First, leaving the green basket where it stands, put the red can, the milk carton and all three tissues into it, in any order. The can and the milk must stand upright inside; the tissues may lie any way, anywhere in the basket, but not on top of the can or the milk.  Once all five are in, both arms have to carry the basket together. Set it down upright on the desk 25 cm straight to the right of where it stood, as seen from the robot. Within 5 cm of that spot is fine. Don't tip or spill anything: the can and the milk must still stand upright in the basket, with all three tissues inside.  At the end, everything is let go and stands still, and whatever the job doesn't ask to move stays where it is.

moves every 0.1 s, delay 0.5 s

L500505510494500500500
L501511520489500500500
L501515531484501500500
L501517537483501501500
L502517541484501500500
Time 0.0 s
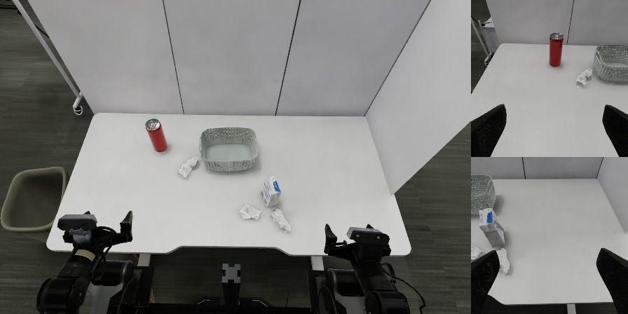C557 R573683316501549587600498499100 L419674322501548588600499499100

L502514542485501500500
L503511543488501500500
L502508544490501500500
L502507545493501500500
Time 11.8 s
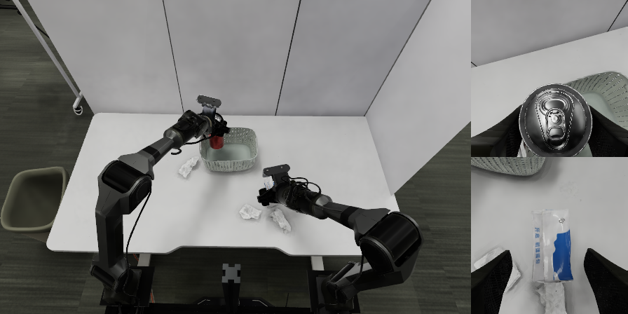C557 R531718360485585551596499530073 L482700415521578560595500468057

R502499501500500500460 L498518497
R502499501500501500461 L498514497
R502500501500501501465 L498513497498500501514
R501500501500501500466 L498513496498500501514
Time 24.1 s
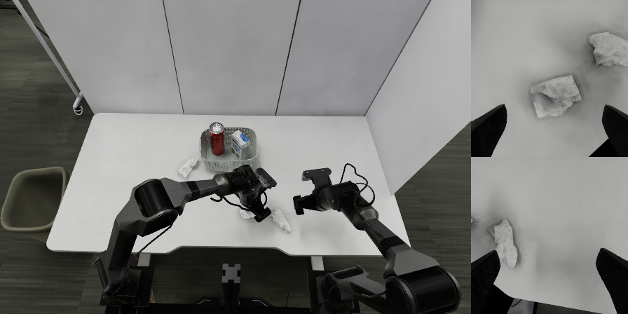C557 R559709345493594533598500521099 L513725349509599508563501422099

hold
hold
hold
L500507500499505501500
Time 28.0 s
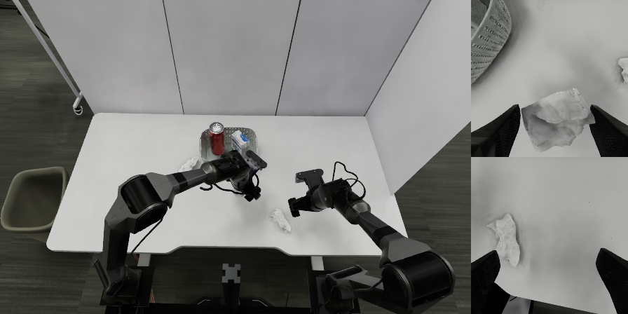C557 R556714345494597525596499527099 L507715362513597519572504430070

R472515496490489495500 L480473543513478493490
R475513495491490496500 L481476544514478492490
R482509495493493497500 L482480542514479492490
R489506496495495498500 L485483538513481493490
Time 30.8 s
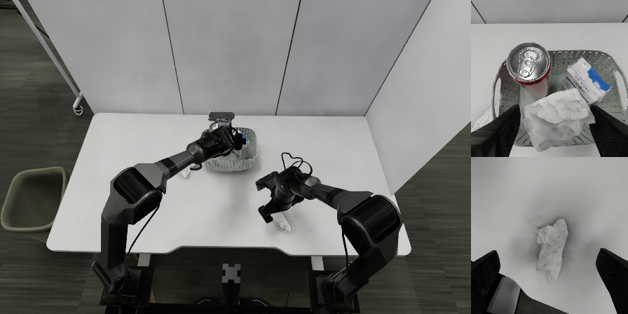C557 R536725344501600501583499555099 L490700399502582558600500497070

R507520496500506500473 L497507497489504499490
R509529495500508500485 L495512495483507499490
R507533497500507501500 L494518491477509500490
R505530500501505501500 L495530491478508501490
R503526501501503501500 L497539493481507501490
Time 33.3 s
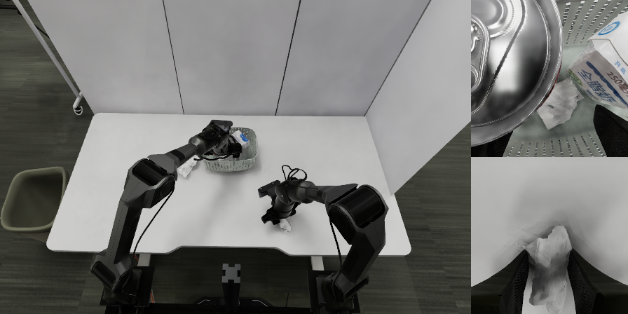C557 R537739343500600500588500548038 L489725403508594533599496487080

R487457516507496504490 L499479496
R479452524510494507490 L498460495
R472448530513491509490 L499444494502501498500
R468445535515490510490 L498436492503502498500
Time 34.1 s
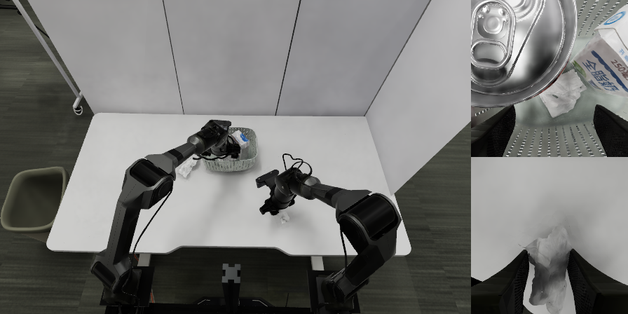C557 R533725349495600508585500552038 L487721400506595529599498488080

R480467520510493507490 L483489479503508499500
R478469522511493507490 L479493478504510499500
R482475518509495506490 L485493485504508499500
R480478521510494506490 L484493485504508499500
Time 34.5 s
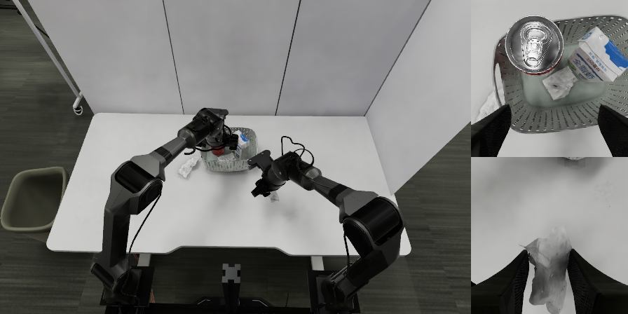C557 R523711361484596522580500561038 L485704396508595531599497485094

R476480525511493507490 L481494481505510498500
R471480531513492509490 L475497478505513498500
R468481534515491511490 L472500479506516498500
R468485535515491511490 L472508489506519499500
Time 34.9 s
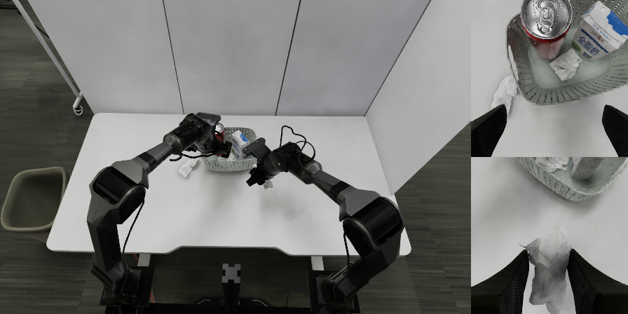C557 R517702368476592530575498566038 L478702388510595530597497476099

R468488536516491511490 L473515498507522499500
R470492537516492510490 L480520512507522499500
R471494537516492510490 L486523522508521498500
R473495535515493510490 L493524530507519498500
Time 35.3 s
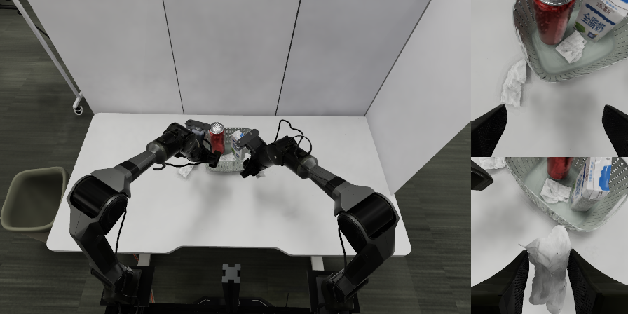C557 R510698375468587536570496571038 L470702381514594530594497465099

R476494532514494509490 L496525530506516499500
R484492524510496507490 L498517523504511500500
R488491519509497506490 L500510524505508500500
R491490516508498505490 L501507524505507499500
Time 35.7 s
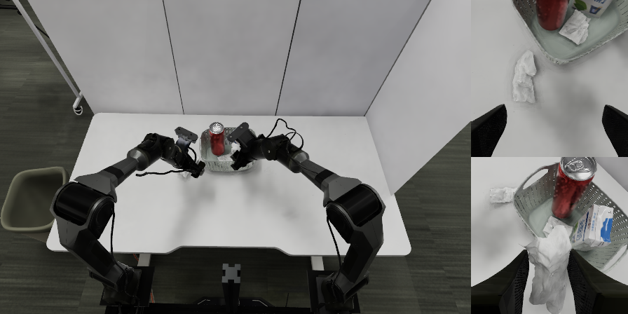C557 R500698385455578544562492578038 L461708380522593529584497445099

R492491516507498504490 L502507523505506499500
R494490513506499503490 L501504518504505499500
R496490511505500503490 L501502516504504500500
R498490508504500503490 L501501515504503500500
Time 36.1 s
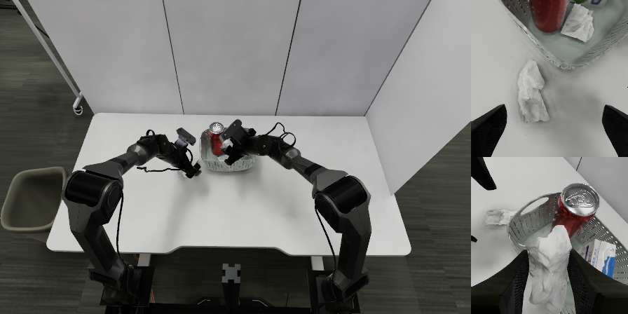C557 R493701394445569548557489581038 L459718386528592527573498432099

R499490508504500502490 L501502515503503500500
R499490508504500502490 L501502515503503500500
R499490507504501502490 L500501514503502499500
R500490506503501502490 L501500512503502499500
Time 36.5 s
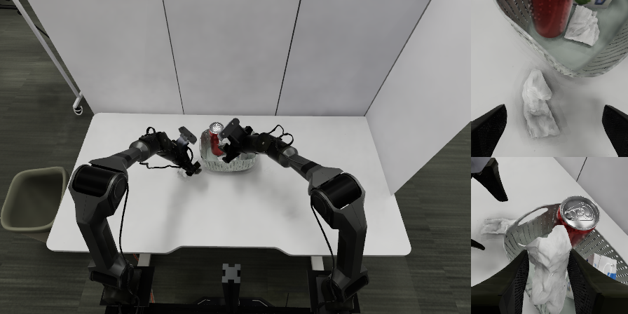C557 R490701397442565549555487583038 L459721390530592526569498427099

R501490505503501501490 L501500511503502499500
R501491505 L501499510503501500500
R501491505 L501497508
R501490505 L501496508
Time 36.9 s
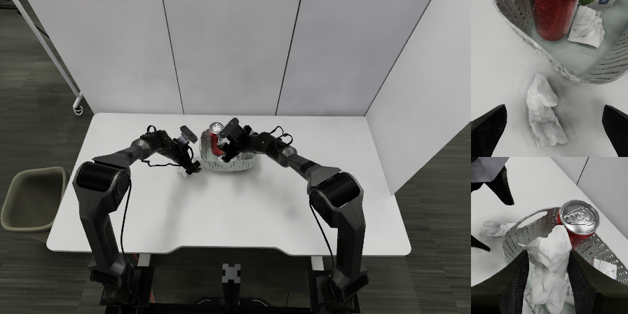C557 R489701398441563550554486583038 L459723393531591526566499425099

R501491504 L501496508
R501493502 L501496507
R501495501 L500496507
R501496501 L500496506
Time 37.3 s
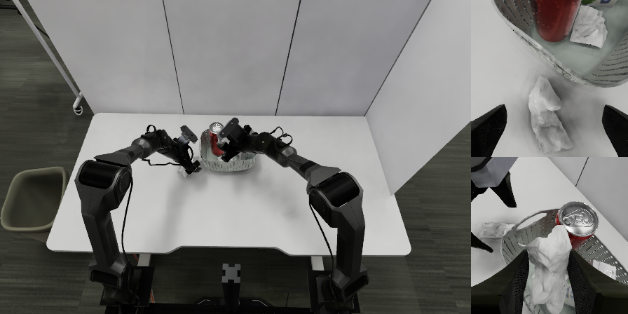C557 R489701398440563550555486583038 L459725394532591526565499424099

R501496500 L500498504
R501496500
R500497500
hold
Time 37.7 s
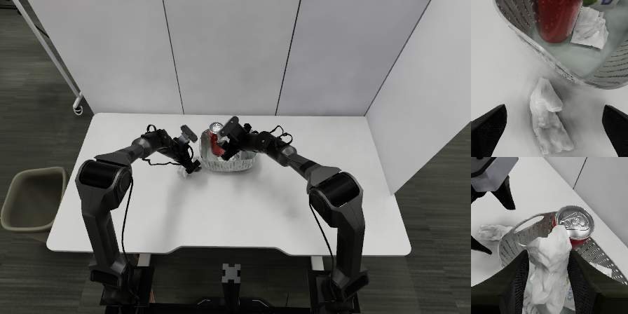C557 R489700399441562551555485582038 L459724395532591527565499424099

hold
hold
R499508500494501499490 L499504499499496501478
R498517500489502498490 L497509499497491502478
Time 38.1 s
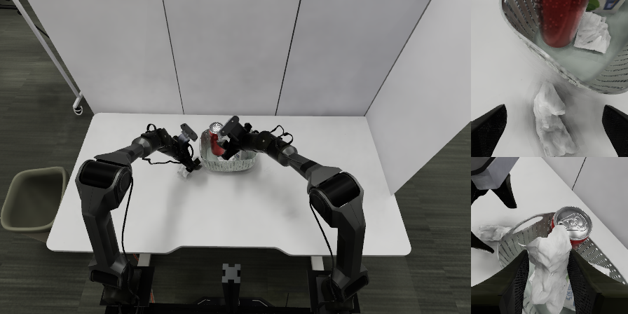C557 R489699399441562552555484582038 L459724396532590528565501424099

R496529500488502498490 L495517498495485503489
R495542499489501497490 L495523496494482504500
R495544498492500497490 L498527497495485503500
R494540499495499498490 L499530498496489502500
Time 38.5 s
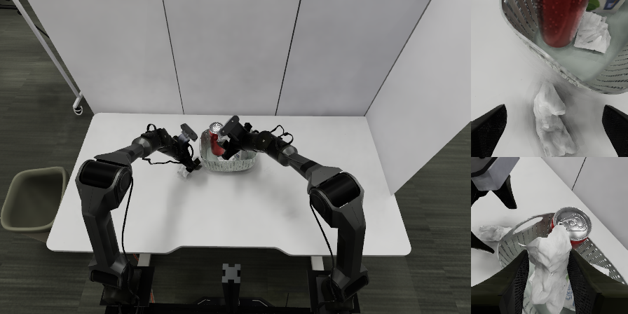C557 R489699399441561552555484582038 L459724396532590528565501424093

R494532500497499499490 L501529497497494501500
R495528501 L501526497498497501500
R497520500 L502520496
R498514499 L502515496
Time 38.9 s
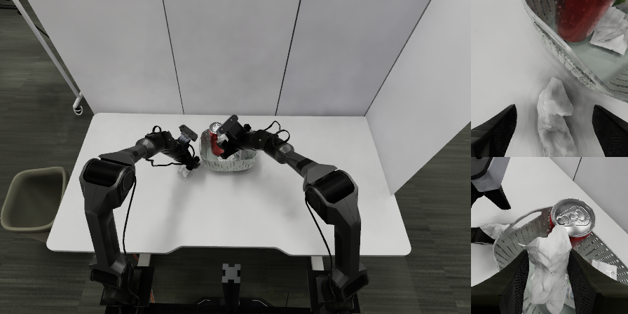C557 R488705401443566548558491581038 L458728397524592530576501435077

R499511498498500500514 L501509495
R499510497498500500511 L501506495
R499511497498500499509 L501505494
R499511497 L501505494
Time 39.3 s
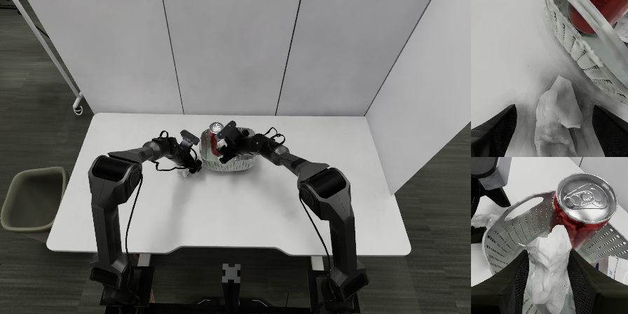C557 R487713401443568547557492582038 L457736398521593529580501441077

R500510497 L501505494
R500507497 L501505494
R499504498 L501504494498500500460
R499502498 L501504494498500500460
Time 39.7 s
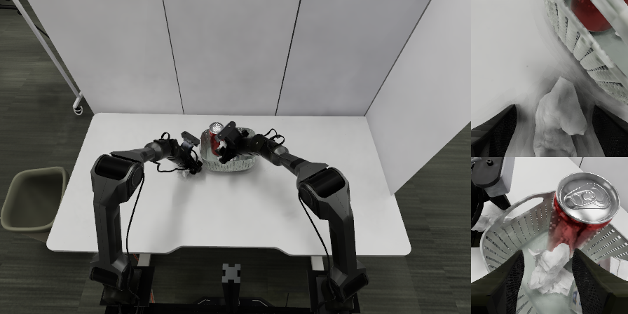C557 R487713402443567547557492581048 L457738399520593530581501441077

L499504495498500500460
L497504497498500500460
L497503497499500500460
L498503497499500500460
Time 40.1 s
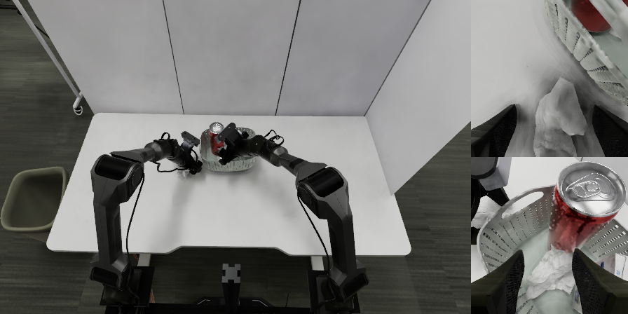C557 R487715401443568546558493581048 L458738398520593530580502441070

L499503497499500500460
R501496500 L499503497
R501492499 L498503497
R504478498 L498503498499501501462
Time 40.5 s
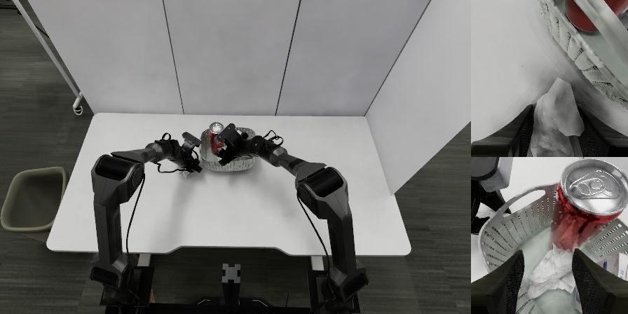C557 R487716401444569546557493582048 L459738398521593530580501441041

R506464496 L498503498499501501462
R515459493499503501476 L498503498499501501463
R524460492498507501476 L498503498
R533475491496512499488 L497492498499501501476
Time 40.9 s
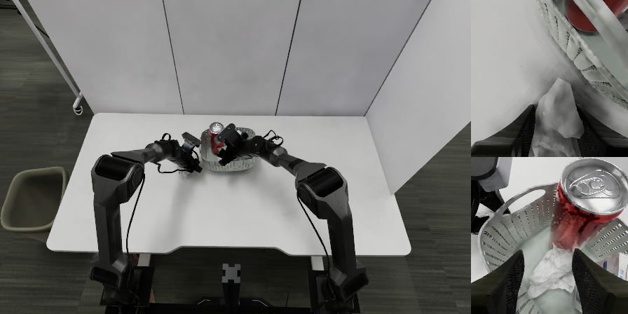C557 R487716401444569546557493582048 L459738398521593530581500441038

R540490491494515498500 L497481497499500500477
R540500492493515498500 L495468494502500499477
R537502494495514499500 L494455494505500497478
R532500497496513499500 L494451496508500497490
